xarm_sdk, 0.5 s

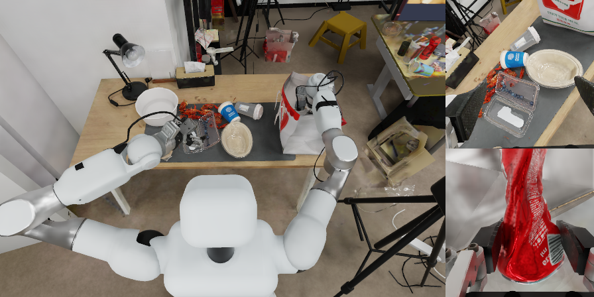R 717 -452 108, 22 -18 -96, 91 -32 27, 53. L 462 85 372, 71 -44 -55, -67 -66 -34, 84. Camera -193 -14 1192, 56 1 -83, -2 -100 -2
right.set_servo_cartesian([717.3, -451.6, 107.6, 164.4, 5.7, 69.2])
right.set_gripper_position(449)
left.set_servo_cartesian([462.2, 85.3, 372.1, -148.3, -49.6, -70.6])
left.set_gripper_position(708)

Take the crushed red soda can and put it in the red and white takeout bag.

right.set_servo_cartesian([715.6, -452.7, 86.1, 166.0, 5.5, 69.2])
right.set_gripper_position(107)
left.set_servo_cartesian([462.4, 85.4, 372.3, -148.4, -49.5, -70.5])
left.set_gripper_position(707)
